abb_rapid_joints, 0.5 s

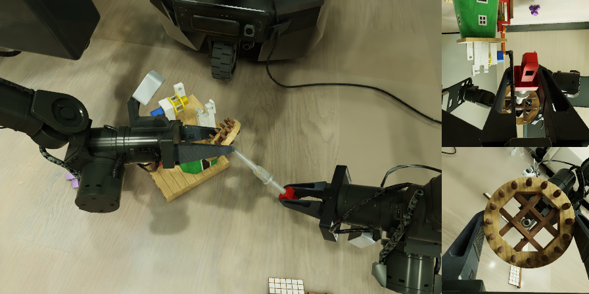R joints 44 111 -81 -7 49 -126, 243 93 256, -28 96 2, 78 22 58, 75. L joints 6 95 -65 14 -66 -61, 268 214 181, -16 -87 -46, 98 -17 -2, 20. Camera 516 163 642, -56 -14 -82, -25 97 0
T_ROB_R: MoveAbsJ [44.1,111.4,-81.3,-7.3,48.7,-125.8], vmax, fine, tool0;
T_ROB_R: g_MoveTo 75.3;
T_ROB_L: MoveAbsJ [5.9,94.8,-65.2,14.5,-65.7,-61.0], vmax, fine, tool0;
T_ROB_L: g_MoveTo 19.9;

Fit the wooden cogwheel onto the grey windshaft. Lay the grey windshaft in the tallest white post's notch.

T_ROB_R: g_MoveTo 34.7;
T_ROB_L: MoveAbsJ [3.6,92.5,-62.0,10.4,-63.9,-64.5], vmax, fine, tool0;
T_ROB_L: g_MoveTo 0.0;
